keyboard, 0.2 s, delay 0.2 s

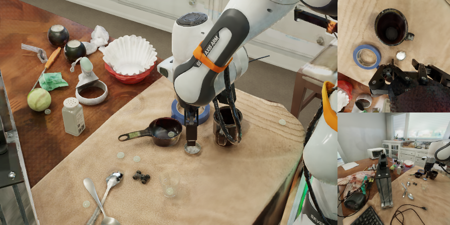R 55 1025 1012, 2 100 -2, -2 -2 -100, 68. Camera 1084, 0 68 73, 100 0 0

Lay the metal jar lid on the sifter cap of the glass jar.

> w1 x1
